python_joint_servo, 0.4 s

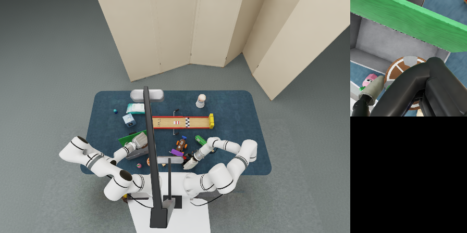R joints 33 -89 36 -92 -66 -52 -177, 191 -81 35, 58 21 -79, -80 34 -50, 22, tips -17 97 116, -34 122 143, -32 80 87, -42 81 67, -56 83 55. L joints -46 -56 17 -125 74 56 56, 271 215 135, -4 7 -100, 64 -76 -8, 72, tips -2 82 133, 11 148 146, 18 80 84, 35 78 77, 50 82 63. Camera -43 -29 1260, 43 1 -90, -2 -100 -2
right.servo_j([0.577, -1.556, 0.620, -1.609, -1.149, -0.904, -3.095])
right.gripper.move(0.022)
right.move_thumb(-0.017, 0.097, 0.116)
right.move_index(-0.034, 0.122, 0.143)
right.move_middle(-0.032, 0.080, 0.087)
right.move_ring(-0.042, 0.081, 0.067)
right.move_little(-0.056, 0.083, 0.055)
left.servo_j([-0.805, -0.983, 0.296, -2.188, 1.291, 0.983, 0.982])
left.gripper.move(0.072)
left.move_thumb(-0.002, 0.082, 0.133)
left.move_index(0.011, 0.148, 0.146)
left.move_middle(0.018, 0.080, 0.084)
left.move_ring(0.035, 0.078, 0.077)
left.move_little(0.050, 0.082, 0.063)

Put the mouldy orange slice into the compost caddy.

right.servo_j([0.719, -1.609, 0.664, -1.409, -1.088, -1.111, -3.267])
right.gripper.move(0.005)
right.move_thumb(-0.017, 0.096, 0.117)
right.move_index(-0.034, 0.121, 0.143)
left.servo_j([-0.578, -1.248, 0.368, -1.832, 1.514, 1.140, 1.210])
left.gripper.move(0.052)
